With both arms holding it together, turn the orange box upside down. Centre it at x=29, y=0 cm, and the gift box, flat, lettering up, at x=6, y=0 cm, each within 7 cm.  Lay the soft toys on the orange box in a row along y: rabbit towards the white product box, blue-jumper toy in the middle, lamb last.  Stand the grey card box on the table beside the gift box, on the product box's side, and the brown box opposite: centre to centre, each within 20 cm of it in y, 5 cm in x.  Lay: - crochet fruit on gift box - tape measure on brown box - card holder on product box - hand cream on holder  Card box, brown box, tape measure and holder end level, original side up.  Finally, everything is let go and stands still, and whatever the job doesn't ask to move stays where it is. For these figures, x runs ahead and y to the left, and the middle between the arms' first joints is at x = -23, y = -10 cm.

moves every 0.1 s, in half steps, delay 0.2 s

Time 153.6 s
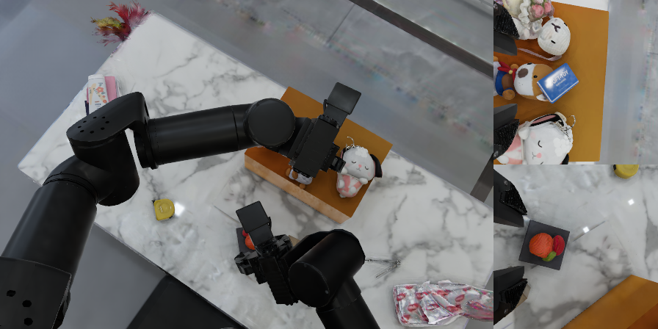C573 R502755278487595529591500541049e554682203 L532731327515595527587500451059e442659298

R511502481504522500500 L440492484500510500500
R513500485504524500500 L435502484500512500500
R517502481504526500500e517504461 L428512483500512500500
R510500489503516501500e526496481 L456506492502508499500
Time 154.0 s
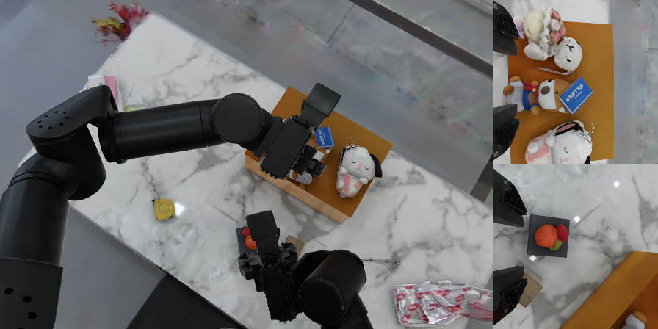C573 R506754275494594535597497524049e554685195 L520727324517595525583500444059e429657300

R514504487504514498500 L456508492502508499513
R515498490506520499500 L445510486500512500513
R518504478504524500500 L428518488501512502510
R510502489504514498500 L459508493502508499505
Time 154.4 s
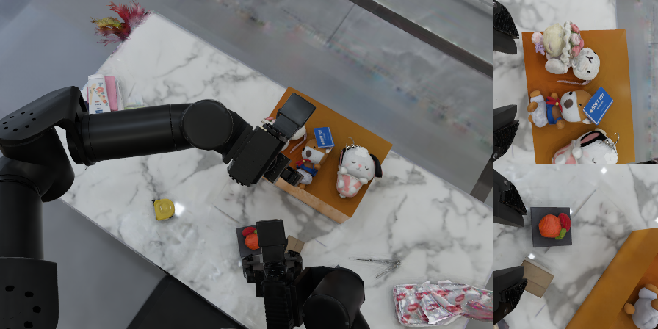C573 R510754273499592538600497509049e556686188 L510729321520595524578499438064e418655299

R509502487504514498500 L456512492500508500500
R516500486506522499500 L446518488499512498500
R517504479504526500500 L428524488503512501500
R509502487503516501500 L456514492503508501500
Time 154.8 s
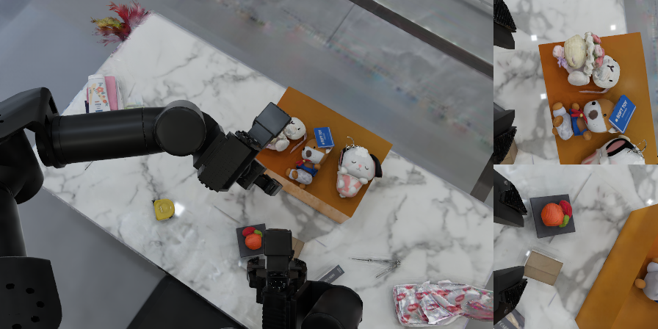C573 R513754270506591541600495495049e554687181 L499732318523595522573499432072e407652297

R510500489503514501500 L460516490500508500500
R518500487506522499500 L447522487500512500500
R519504480506526499500 L430530487501512502500
R508504485502514499500 L457520489501508502500
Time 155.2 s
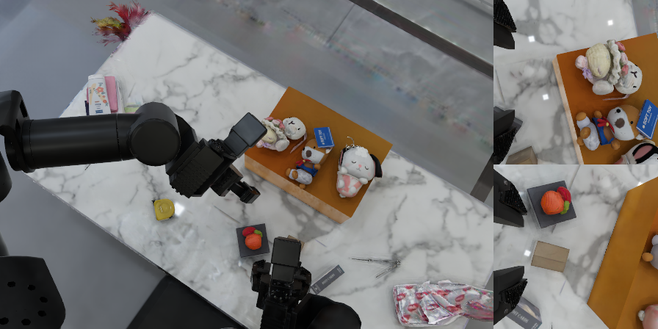C573 R517754268513590543598495481049e552688174 L489736316525594521568499426072e398648294

R509502487502514499500 L455520490501508502500
R516500488504522500500 L447524485500512500500
R517502481504524500500 L428532483501512502500
R512502488504514498500 L456520487500508500500
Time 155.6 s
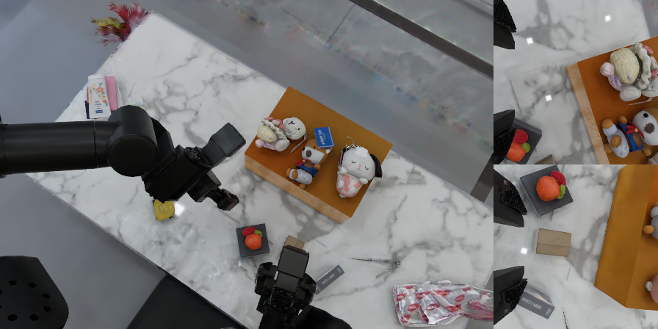C573 R520754265520588543594495467049e550689168 L479741313527594520562499421072e391644291

R509502487504516500500 L455520488501508502500
R515502484504522500500 L447524487500512500500
R518504478504524500500 L430532482499512503500
R512502488503514501500e471502476 L455520488501508502500
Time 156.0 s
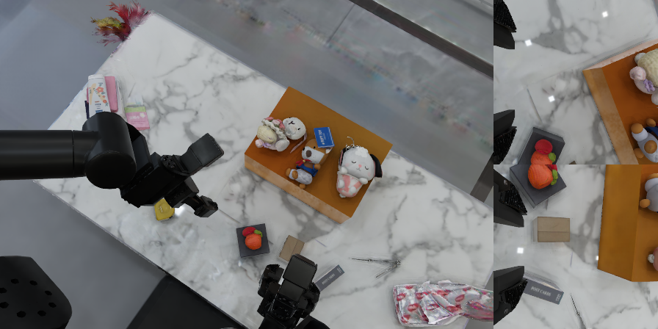C573 R523754262526586543588496453049e547689163 L469746311528594518556499417072e385639288

R509502487502516499500e467502476 L456520487501508502500
R516500486504524500500 L448524485500512500500
R517504481504524500500 L430532482501512502500
R511504486504514498500 L453522489501506502500
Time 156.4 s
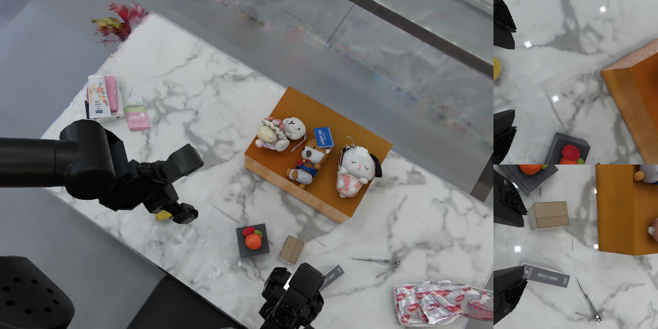C573 R527754259533585541581497441049e542689158 L459751308530594516549500413072e380634286

R507504488503514501500 L457520489498506501500
R510502489504518500500 L460518490500510500500
R512502488504518498500e468498484 L447522492501508502500
R507504488502512499500e469498486 L462518489500506500500
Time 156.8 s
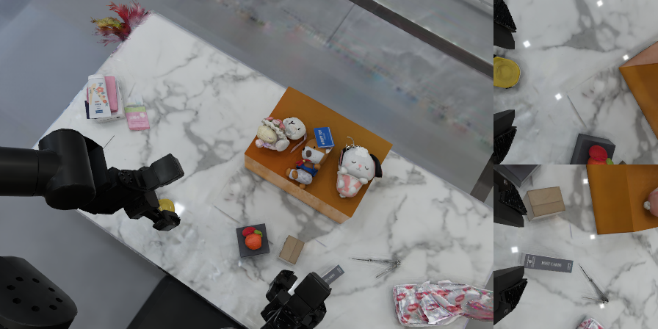C573 R530755257539583539572499431049e538689154 L450755305531594514543499410072e377630284

R506504490501510502500 L466514494501504502500
R507502492501510502500 L475510494501504502500
R506502495502508499500 L479508497
R505502496502506499500 L483508497500504500500
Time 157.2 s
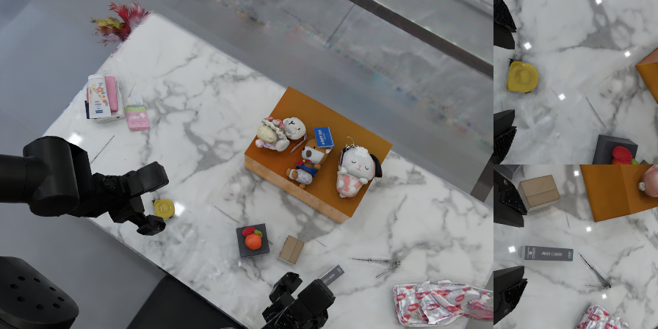C573 R532755255542583537566500425049e533688152 L443759303532594513538500408072e376628282

R502502495 L484508499
R503502496500504500500 L482506500
R504502498502506499500 L484506499501502502500
R503502496 L487506500
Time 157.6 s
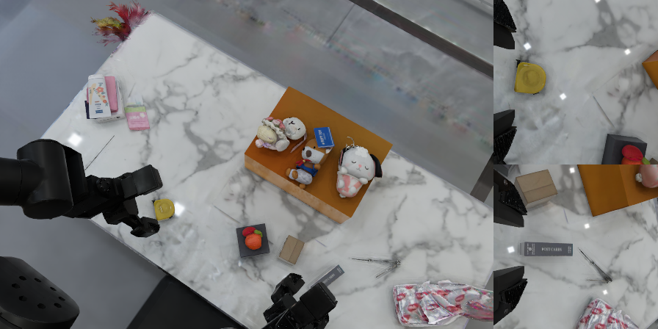C573 R533755254544582536563501422049e532688151 L440760303532594512536500407072e376627282

L492502502
L496500502
hold
hold
